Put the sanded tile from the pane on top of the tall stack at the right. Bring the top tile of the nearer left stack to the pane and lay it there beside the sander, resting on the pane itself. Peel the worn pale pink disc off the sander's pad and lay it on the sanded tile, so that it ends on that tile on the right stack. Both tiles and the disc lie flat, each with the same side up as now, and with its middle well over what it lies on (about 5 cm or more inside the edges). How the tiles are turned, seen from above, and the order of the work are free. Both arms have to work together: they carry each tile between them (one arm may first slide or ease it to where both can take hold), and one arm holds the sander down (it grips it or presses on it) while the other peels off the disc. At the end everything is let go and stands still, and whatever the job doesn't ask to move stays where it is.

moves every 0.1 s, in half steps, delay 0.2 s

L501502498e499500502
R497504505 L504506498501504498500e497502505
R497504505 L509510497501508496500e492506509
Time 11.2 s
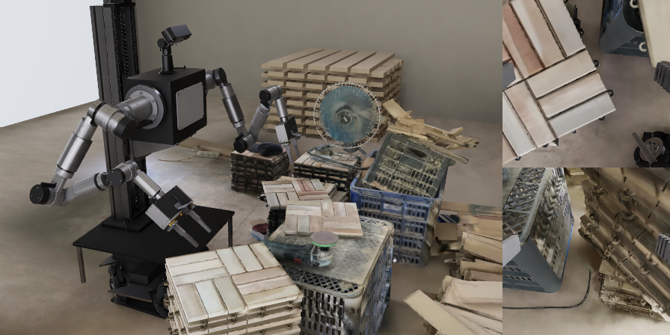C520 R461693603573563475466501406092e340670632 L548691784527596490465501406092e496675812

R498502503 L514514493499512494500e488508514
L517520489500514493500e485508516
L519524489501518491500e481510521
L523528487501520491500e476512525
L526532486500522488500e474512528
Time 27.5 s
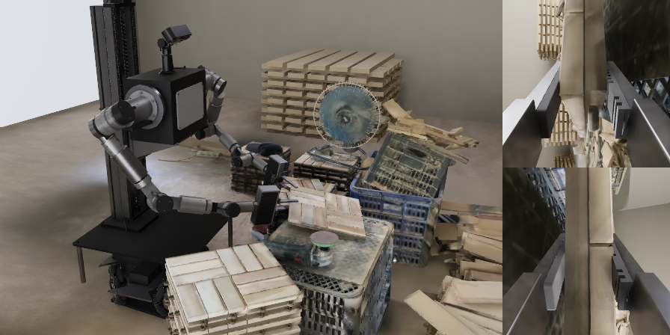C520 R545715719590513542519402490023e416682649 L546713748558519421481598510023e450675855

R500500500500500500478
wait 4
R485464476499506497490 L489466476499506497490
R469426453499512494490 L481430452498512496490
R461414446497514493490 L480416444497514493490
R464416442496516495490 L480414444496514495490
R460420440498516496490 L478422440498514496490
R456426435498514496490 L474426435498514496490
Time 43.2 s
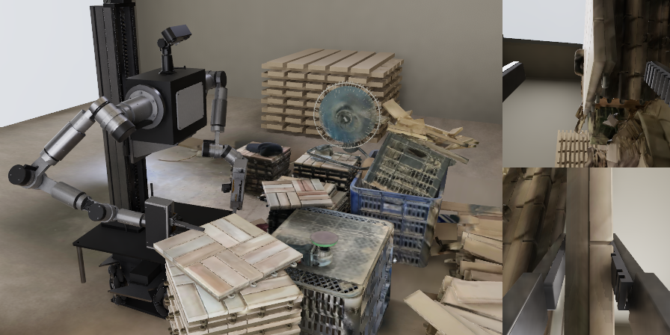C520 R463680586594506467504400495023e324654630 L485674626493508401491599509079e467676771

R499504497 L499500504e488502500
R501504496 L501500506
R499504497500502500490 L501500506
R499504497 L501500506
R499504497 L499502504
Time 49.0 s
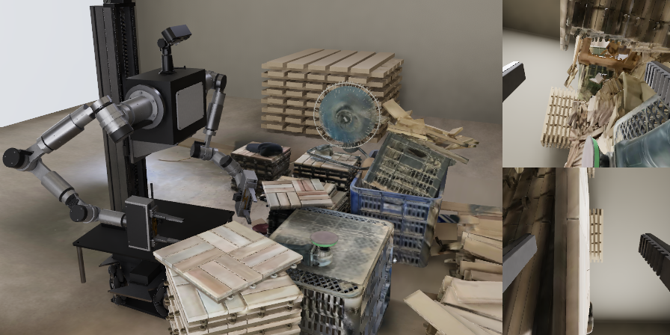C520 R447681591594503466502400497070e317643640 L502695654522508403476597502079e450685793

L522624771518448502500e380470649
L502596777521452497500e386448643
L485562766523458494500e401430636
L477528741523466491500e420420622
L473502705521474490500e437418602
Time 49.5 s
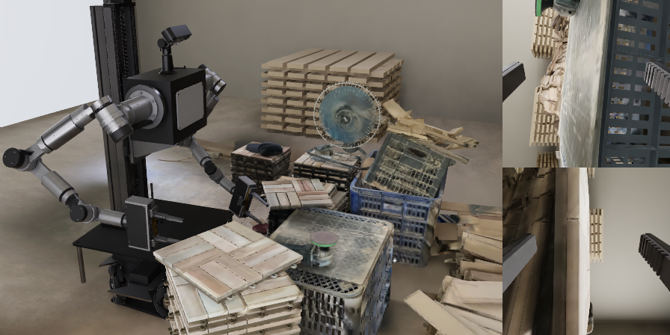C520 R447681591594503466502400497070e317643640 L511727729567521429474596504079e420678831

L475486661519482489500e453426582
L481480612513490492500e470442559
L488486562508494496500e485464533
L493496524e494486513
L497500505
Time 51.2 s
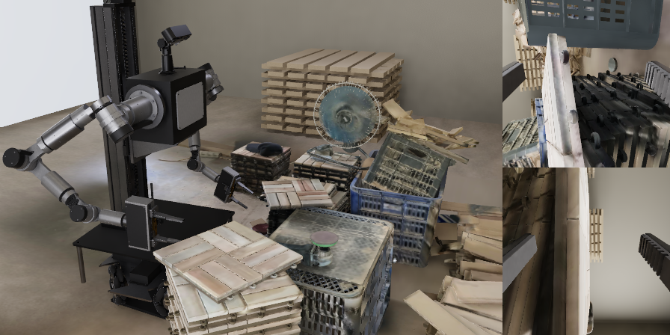C520 R447681591594503466502400497070e317643640 L497749808577535447468594514079e424655870

L542472679506504494500e576466545
L546458648506506494500e565468536
L540458606503506495500e551474524
L525470560502504497500e530486513
L510488521e511494505
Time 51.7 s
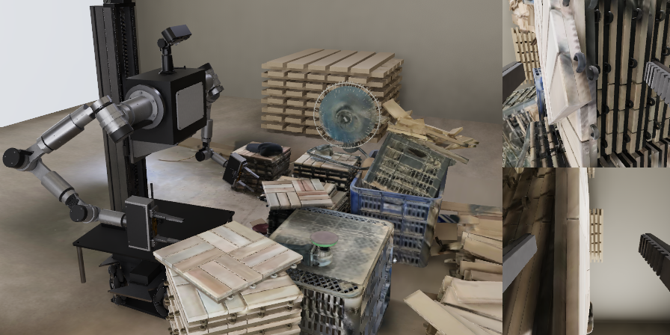C520 R447681591594503466502400497070e317643640 L506744849577535446471594519079e440648880

L502498504
hold
hold
hold
L501502498500500500487
L504502498500500500487
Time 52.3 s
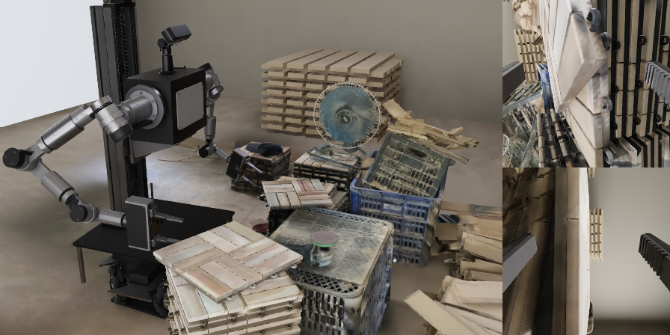C520 R447681591594503466502400497070e317643640 L508742854576535445472594521079e444646882

L503502499500500500492
L504502498
L505502496
L505500496
L506500499
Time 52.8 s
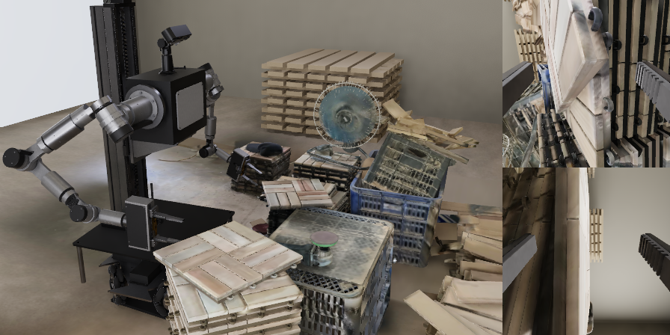C520 R447681591594503466502400497070e317643640 L509742854576534445473594520067e444647882

L506502499
L504502498
L504502498
L504502498
L507502497500498500500
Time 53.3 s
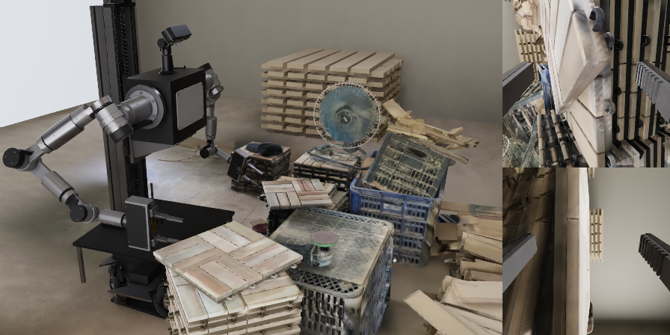C520 R447681591594503466502400497070e317643640 L510742853576534445473594520067e445647882

L505502496
hold
L503502499
L506502499
L507500497
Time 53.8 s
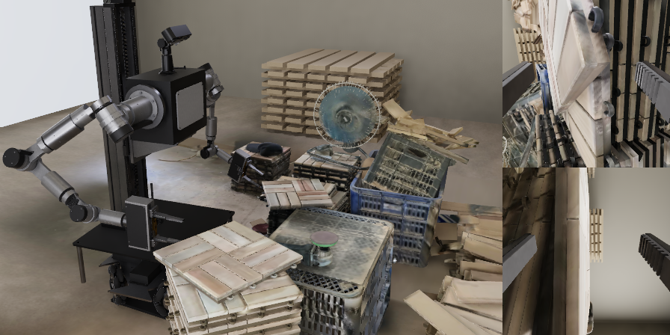C520 R447681591594503466502400497070e317643640 L511742852577534446472594520067e445647882

L504502498
L504502498
L505502496
L505502496498498499500
L504500498
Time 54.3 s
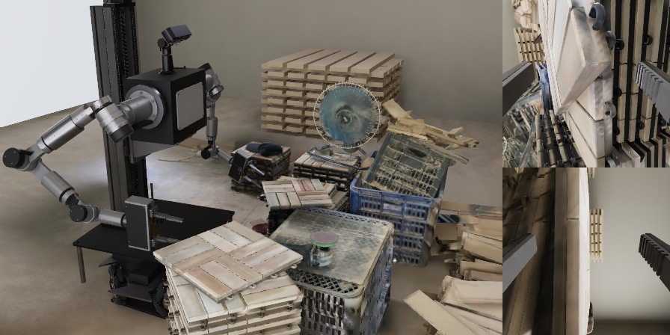C520 R447681591594503466502400497070e317643640 L512743852577534446472594520067e445647882

L504500498
L506502499
L506502499
L505502496
L505502496
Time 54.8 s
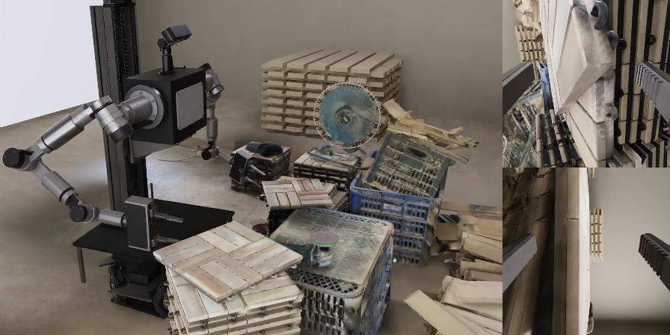C520 R447681591594503466502400497070e317643640 L513743851577533446473594519067e445648881

L504502498
L504502498
L504500498
L504502498
L504502498
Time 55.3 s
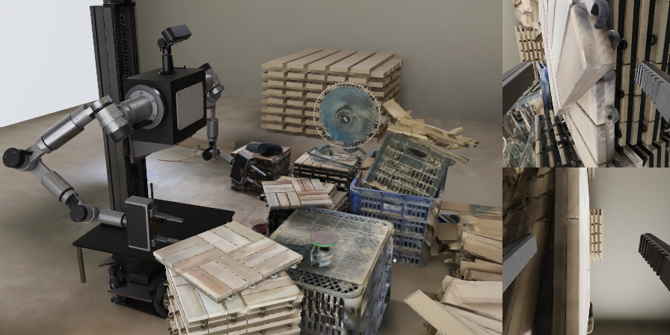C520 R447681591594503466502400497070e317643640 L514744851577533446473594519067e446649881

L505502496
L505502496
L504502498
L504502498
L505500496
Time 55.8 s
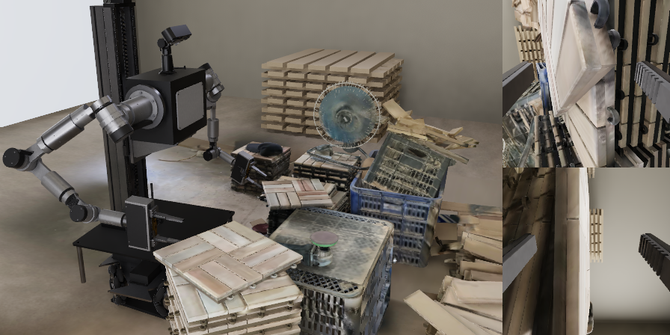C520 R447681591594503466502400497070e317643640 L515744850577533446473594519067e446649881

L505500496
L504502498
L506502499
L505502496500498500500
L504502498
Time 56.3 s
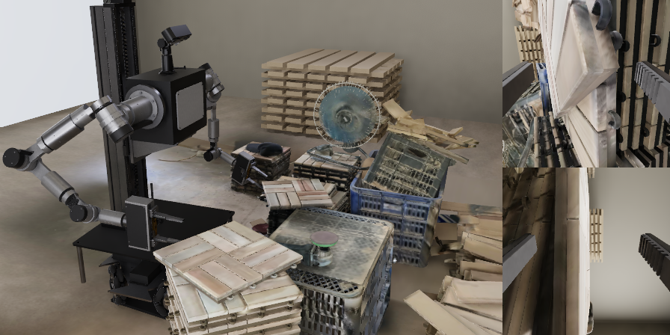C520 R447681591594503466502400497070e317643640 L516744850578533446473594519067e447649880

L504502498
L504502498
L504502498
L504500498
L505500496
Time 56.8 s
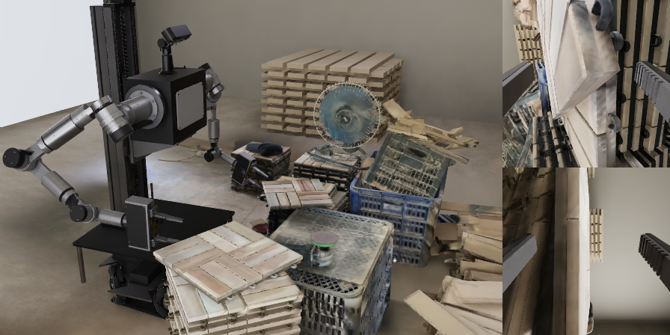C520 R447681591594503466502400497070e317643640 L517745849578534447472594519067e447650880

L504502498
L504502498
L505502496
L505502496
L504502498
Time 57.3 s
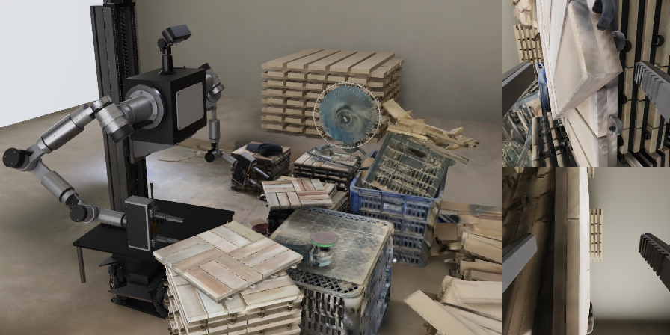C520 R447681591594503466502400497070e317643640 L518745848578534447472594519067e447650880

L504502498
L505502496
L505502496
L504500498
L504500498
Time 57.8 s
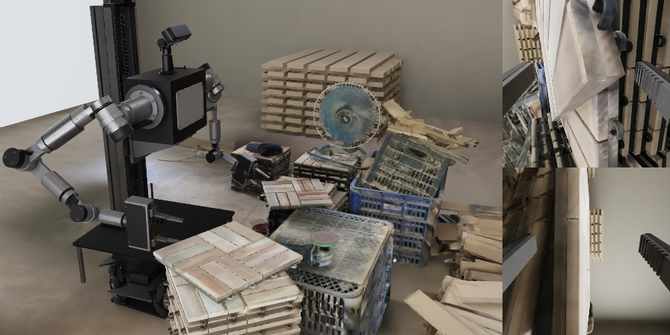C520 R447681591594503466502400497070e317643640 L519746848578534447472594519067e447650880

L504502498
L504502498
L504502498
L505502496
L505502496
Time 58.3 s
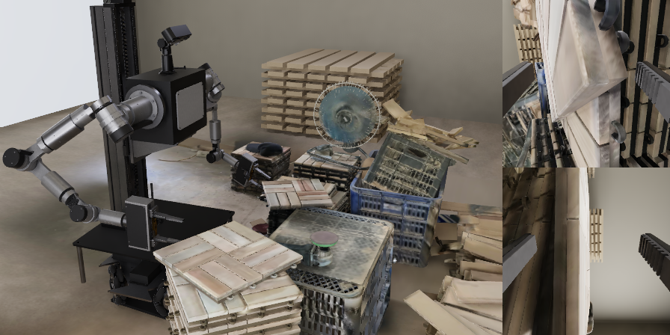C520 R447681591594503466502400497070e317643640 L520746847578533447472594519067e448651880

L504502498
L504502498
L505502496
L505502496
L504502498
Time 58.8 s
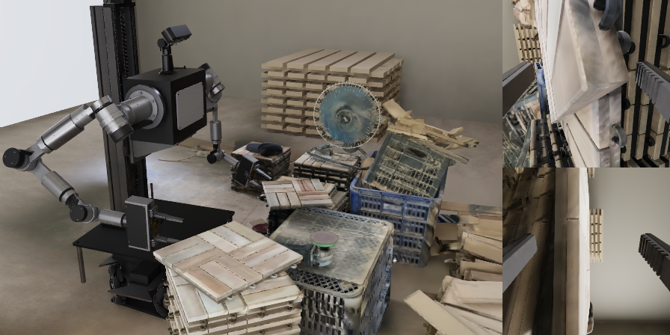C520 R447681591594503466502400497070e317643640 L521746847578533447472594519067e448651879

L504502498
L505502496
L504500498
hold
hold
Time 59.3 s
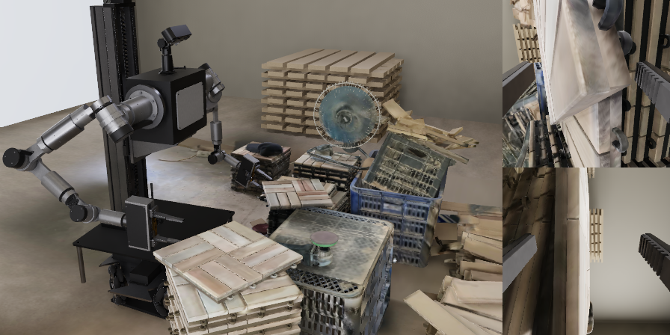C520 R447681591594503466502400497070e317643640 L522747846578534447472594519067e449652879

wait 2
L501500498500500500460
L501500498500500500460
L500500500500500500460
L500500500500500500460
L500500500500500500463
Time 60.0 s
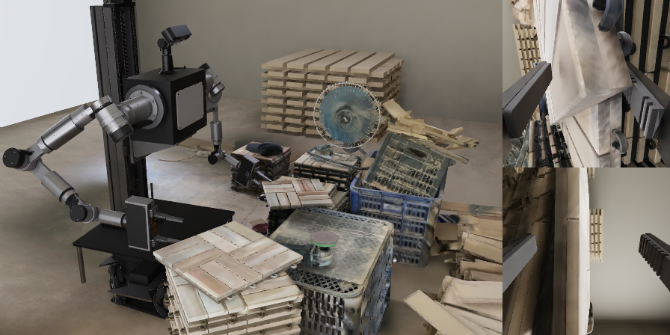C520 R447681591594503466502400497070e317643640 L522747846578534447472594519037e449652879

L500500500500500500463
L500500500500500500463
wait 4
L500478500
L500454500498500496490
L498446503497500493464
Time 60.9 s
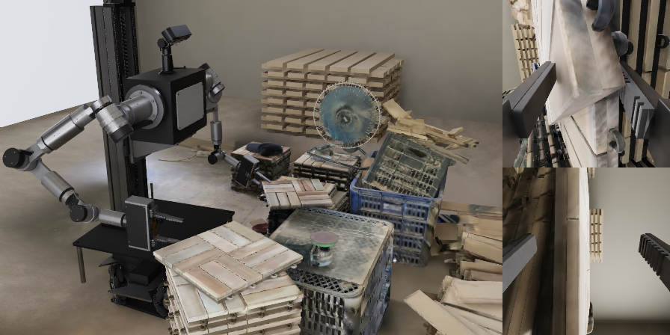C520 R447681591594503466502400497070e317643640 L522747846578534447472594519037e448651880

L496446502499500494467
L496448502501500496470
L495448504499500494472
L495448504498500496474
L496448502498500496475
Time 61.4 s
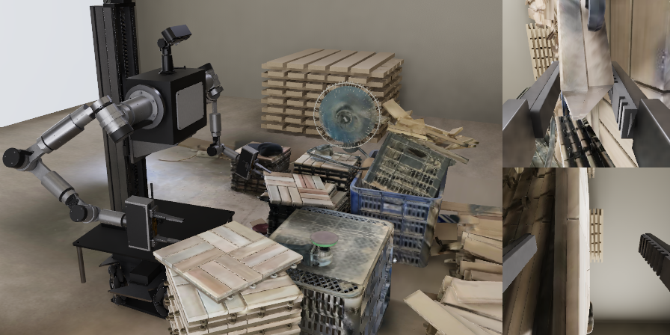C520 R447681591594503466502400497070e317643640 L522732845580528447477596517026e447641885

L496472502499500497477
L497492501501500498478
L500498500501500498478
L500498500500500500478
hold
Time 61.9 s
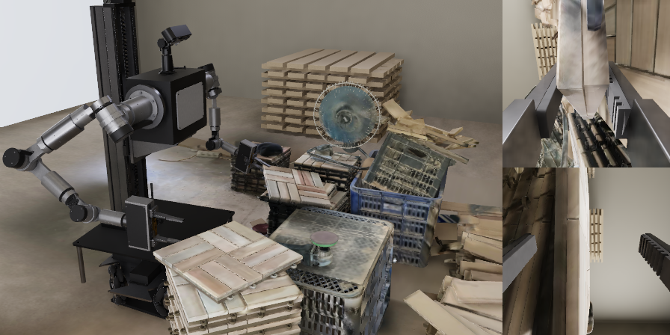C520 R447681591594503466502400497070e317643640 L521725846580527447479596516023e447634888

L492496494500498500490
L482494488500494500490
L477492487499492502490
L476492489499492502490
L474492488499494502490
L482494491499496502490
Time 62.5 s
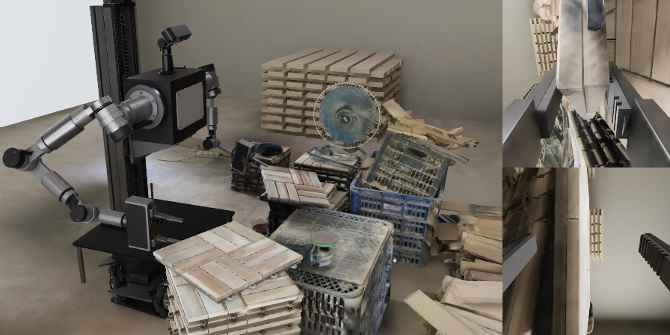C520 R447681591594503466502400497070e317643640 L517723844582527450478596516023e442633888

L483494489499494502490
L480492487499492502490
L477490487498492503490
L477490487499492502490
L477492485497492501490
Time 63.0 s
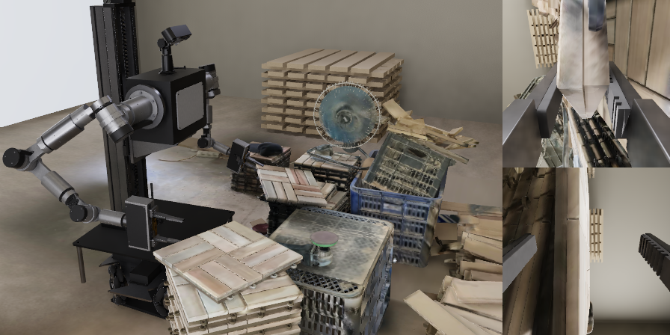C520 R447681591594503466502400497070e317643640 L512722841584528455476596515023e437631887

L485494490497494501490
L485494490499494502490
L481492485499492502490
L478492483497492501490
L478492486497492501490
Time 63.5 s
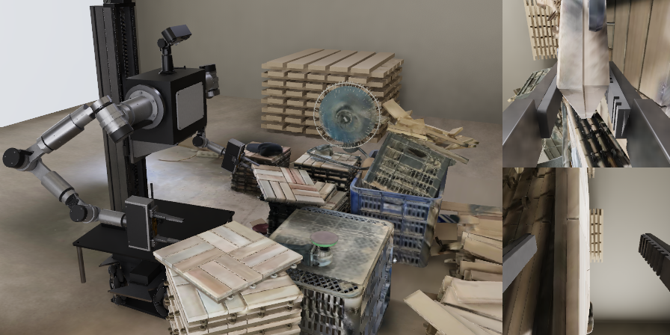C520 R447681591594503466502400497070e317643640 L506720837587529460474596513023e430630886

L478492486498492503490
L488494490
L488496490497494501490
L483494486497494501490
L479492484499492502490
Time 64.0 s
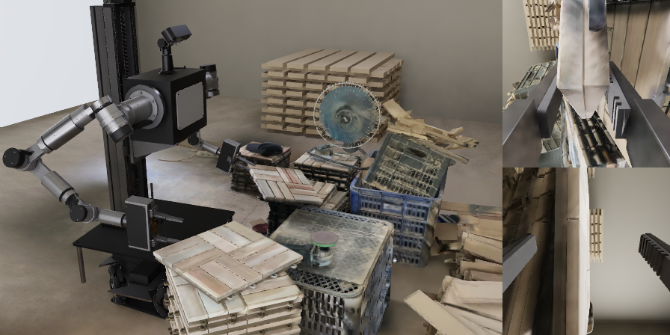C520 R447681591594503466502400497070e317643640 L502719834589530465472595511023e424629884

L478492483499492502490
L479492484497492501490
L481494482497492501490
L481494482499490502490
L481494482499490502490
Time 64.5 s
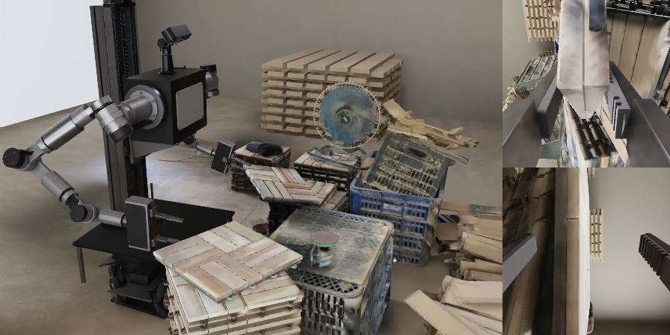C520 R447681591594503466502400497070e317643640 L496718829591531471470595508023e416630880

L481494482496492502490
L484494485497492501490
L485494483499492502490
L483492482497492501490
L482494481497492501490
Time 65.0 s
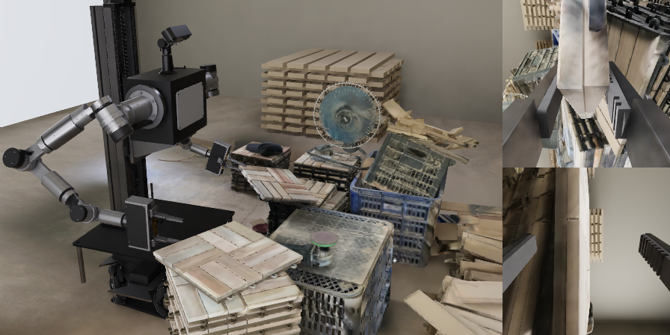C520 R447681591594503466502400497070e317643640 L491716824592532478469595505023e408631875

L482494481499490502490
L487494484497492501490
L487494484497492501490
L484494480499492502490
L484494480497490501490
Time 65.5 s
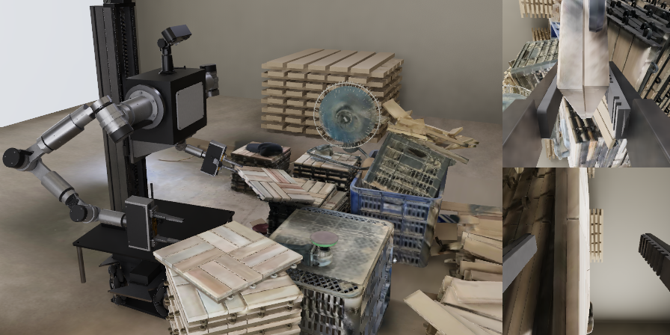C520 R447681591594503466502400497070e317643640 L486716820593533484467594502023e401632870

L484492480497490501490
L488494485499494502490
L490494486497494501490
L488494485497492501490
L490494486497492501490
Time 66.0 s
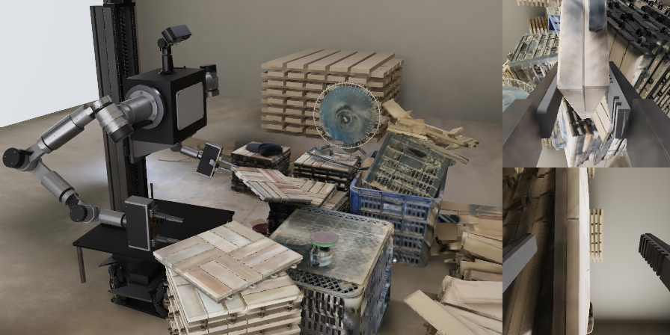C520 R447681591594503466502400497070e317643640 L483715815594534490466594499023e395633864

L492494487500494500490
L492494487500494500490
L492494490497494501490
L494496491
L496496492498496499490
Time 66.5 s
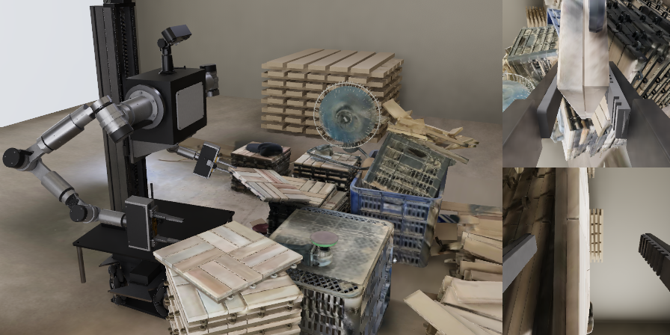C520 R447681591594503466502400497070e317643640 L480714811594535495465594497023e391633858

L496496492
L496496492500496500490
L497498493
L499498494497496501490
L497496493
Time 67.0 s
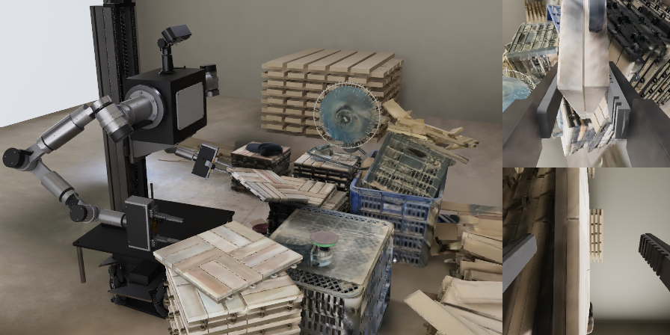C520 R447681591594503466502400497070e317643640 L478713809594535498465594496023e388634855

L496496495
L498498496500496500490
L499498497
L499496497
L498498496
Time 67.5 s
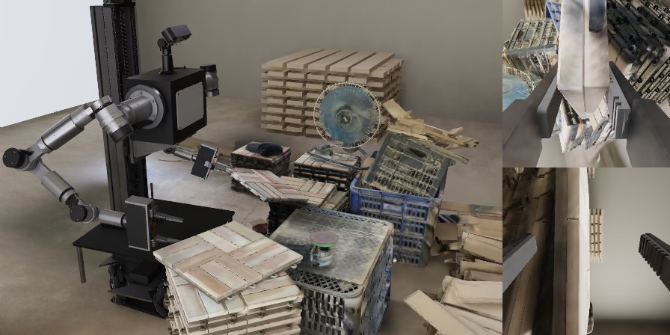C520 R447681591594503466502400497070e317643640 L477713808593536501464593494023e387634852

L498498496
L499498497498498499490
L499498497e489496483
L498498496498496499490e488494482
L497496498
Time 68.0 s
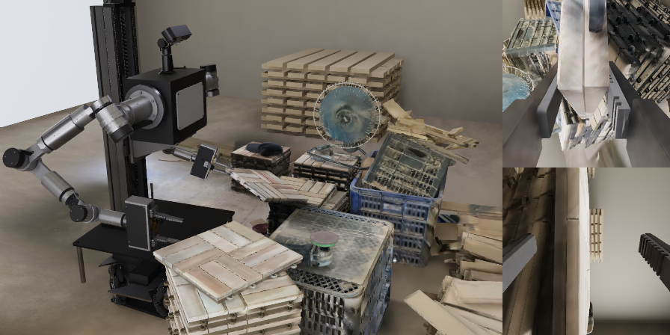C520 R447681591594503466502400497070e317643640 L477713807593535501465593494023e386634851

L499496497
L499498497
L499498497499498502490
hold
hold
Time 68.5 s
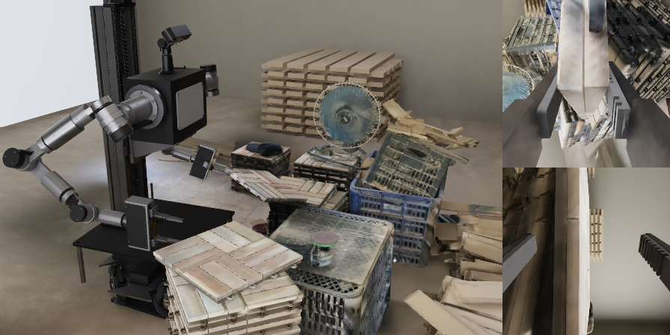C520 R447681591594503466502400497070e317643640 L476713805593536503464593493023e384634848

hold
hold
L499500502
L499502502
L500504500
L500506500
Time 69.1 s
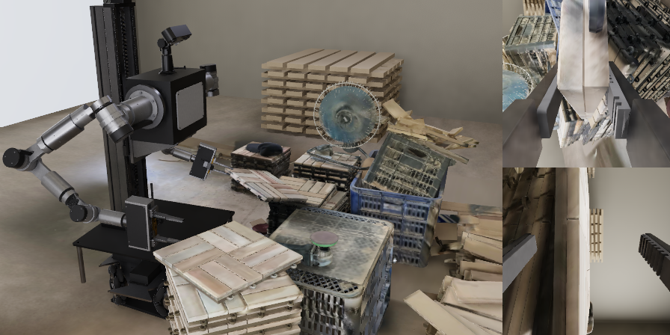C520 R447681591594503466502400497070e317643640 L476713806593536503464593493023e384634848

L500506500
L500506500
L500506500
L500506500
L500504500
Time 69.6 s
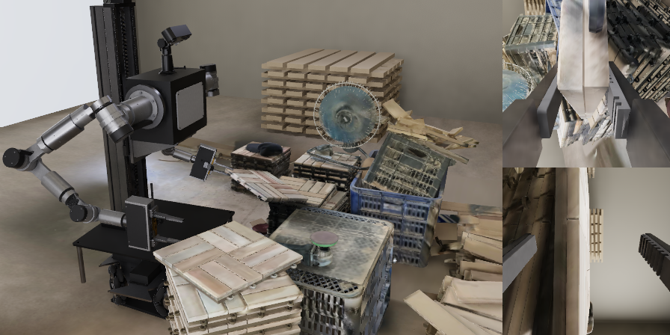C520 R447681591594503466502400497070e317643640 L476714806594535503465593492022e384635848

hold
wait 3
R501502503e500500500
R504510508502498501500e502504504
R507518514e507512507
R512526525504496501500e511520512
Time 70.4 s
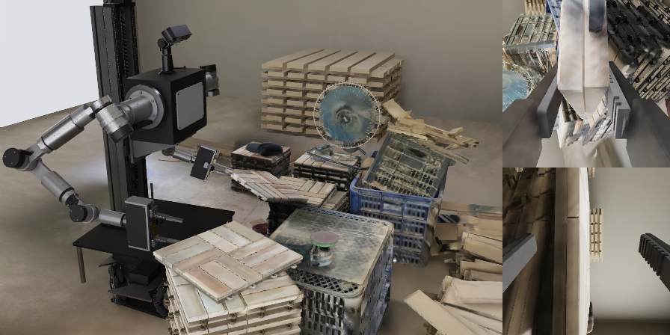C520 R447682591594503467502400496070e317644641 L476714806594535503465593492023e384635848

R518536534507494500500e517528518
R525544543507494500500e522534522
R531548554508492498500e526540522
R540552567511488498500e531544525
R545556580513486499500e536546529
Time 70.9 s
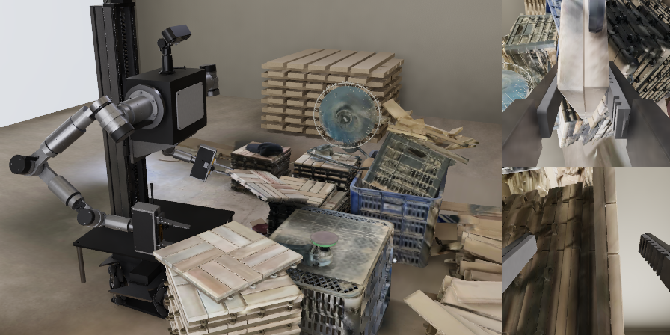C520 R452692601596505472503401490070e322651645 L476714806594535503465593492023e384635848

R554558593513484499500e541548529
R561556607513480499500e548550529
R567554621514476500500e553550532
R572550634514474500500e558548531
R576544646514472500500e564548530
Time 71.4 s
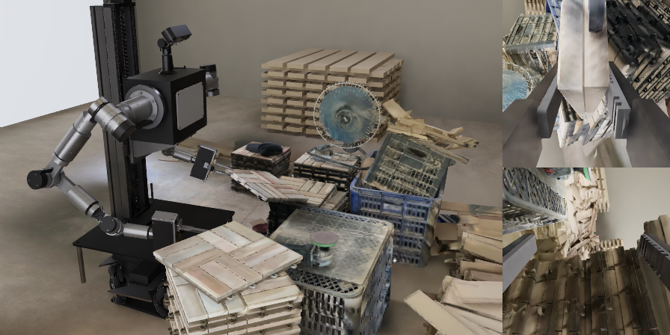C520 R467708627599508490505403477070e333663653 L476714806594535503465593492023e384635848

R577536656514468500500e567544530
R574526664513466499500e571540530
R571518672512464500500e574536530
R566512676509462501500e575532528
R559506676504460501500e578528527
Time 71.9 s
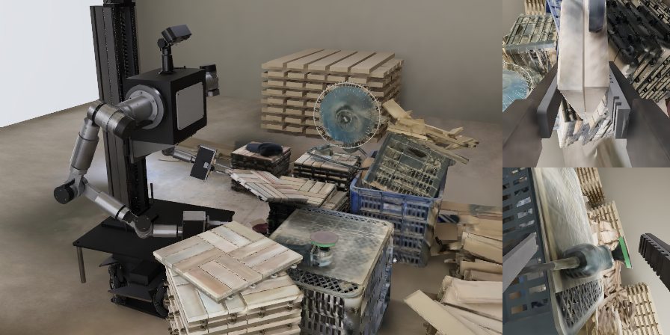C520 R486717670598508521515407467070e350673661 L476714806594535503465593492023e384635848

R549498673504460501500e576524526
R539494667502460501500e574518525
R530494659496460502500e573514524
R522492649493462500500e571510523
R516492635490464501500e568506521
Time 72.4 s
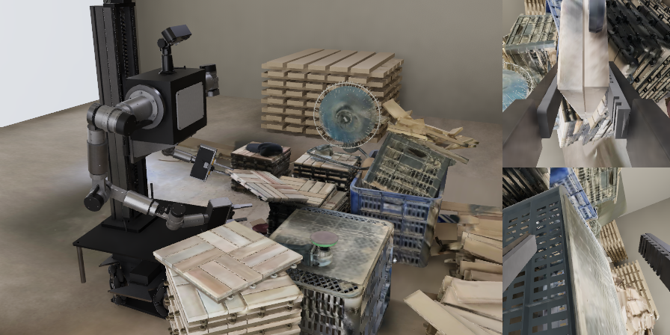C520 R498718715583510555528408473070e369679667 L476714806594535503465593492023e384635848

R509494621489466502500e563502517
R504496606487470501500e558500517
R501498589487472498500e552496515
R498500575487476498500e546496514
R498500561486480500500e540494512
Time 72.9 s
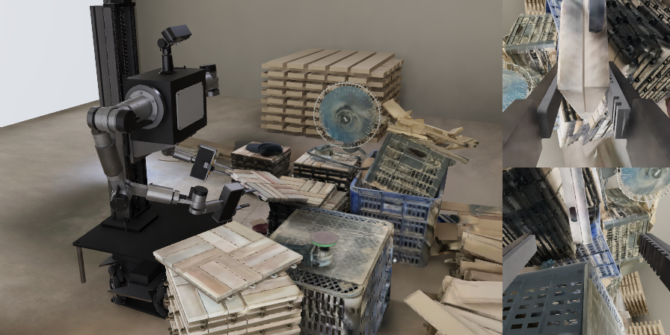C520 R500718745563517576535407492070e385680672 L476714806594535503465593492023e384635848

R499502549487484498500e531494511
R499502538489488498500e526496508
R498500525493492500500e518496505
R501500513496494499500e512498503
R501500506e506498502
